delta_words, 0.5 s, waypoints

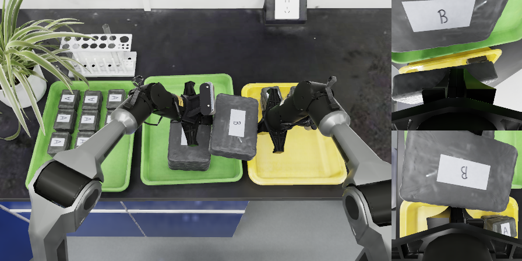R 169 771 423, -32 93 17, -2 -19 98, 0. L 26 757 444, 60 77 21, -4 -24 97, 0. Camera 896, -1 88 48, 100 1 0

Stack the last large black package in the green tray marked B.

R left 87 up 5 away 15 tipaway 3 cw 1 tipleft 1 L left 73 down 14 near 7 tipnear 6 cw 2 tipright 1
